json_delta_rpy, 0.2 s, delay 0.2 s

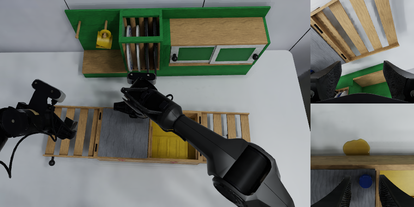R 373 20 93, 18 -1 -98, -9 -100 -1, 31. L 340 247 161, 32 -19 -93, 51 86 0, 70. Camera 137 -3 799, 35 -1 -94, -5 -100 0

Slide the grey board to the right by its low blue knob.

{"right": {"position": {"x": -0.7, "y": -6.6, "z": -0.3}}}
